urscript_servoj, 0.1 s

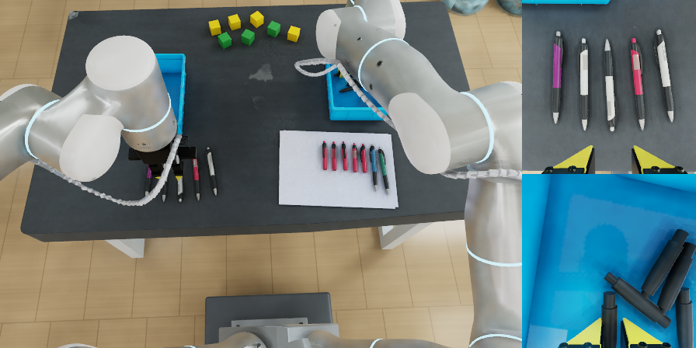R joints 38 -74 -50 69 9 27 90, 777 -216 19, 0 0 -100, -99 -16 0, 9. L joints -29 -18 23 116 42 25 -31, 419 239 138, 0 0 -100, 0 -100 0, 23. Camera 72 58 967, 38 -3 -92, -3 -100 1
servoj([0.6666, -1.2871, -0.8641, 1.2088, 0.1525, 0.4778, 1.5782]) # right
rq_move(227) # right
servoj([-0.5001, -0.3199, 0.4010, 2.0264, 0.7263, 0.4341, -0.5463]) # left
rq_move(187) # left

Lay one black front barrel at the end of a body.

servoj([0.6893, -1.2600, -0.8691, 1.2084, 0.1440, 0.4451, 1.5815]) # right
rq_move(255) # right
rq_move(186) # left
